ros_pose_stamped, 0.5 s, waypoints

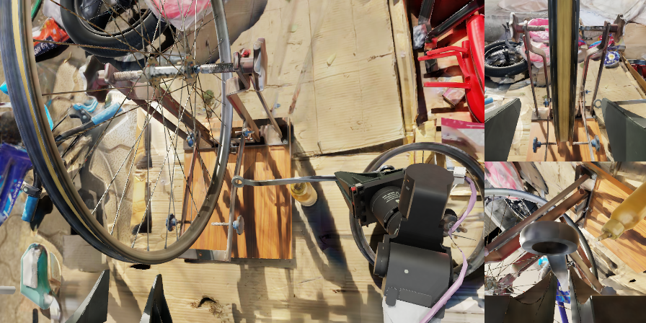R 422 -188 263, 64 38 -67, -71 -6 -71, 12. L 238 107 454, 99 -2 17, -2 -100 -1, 84. Camera 304 -209 958, 20 29 -94, 5 -96 -28
right_pose: {position: {x: 0.4220, y: -0.1879, z: 0.2635}, orientation: {x: -0.714, y: 0.571, z: -0.142, w: 0.381}}
right_gripper: {position: 0.0120}
left_pose: {position: {x: 0.2375, y: 0.1070, z: 0.4543}, orientation: {x: 0.646, y: -0.008, z: 0.764, w: 0.004}}
left_gripper: {position: 0.0839}

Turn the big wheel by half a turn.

right_pose: {position: {x: 0.4220, y: -0.1880, z: 0.2634}, orientation: {x: -0.714, y: 0.571, z: -0.142, w: 0.381}}
right_gripper: {position: 0.0000}
left_pose: {position: {x: 0.2565, y: 0.1052, z: 0.3092}, orientation: {x: 0.659, y: -0.015, z: 0.752, w: -0.005}}
left_gripper: {position: 0.0850}
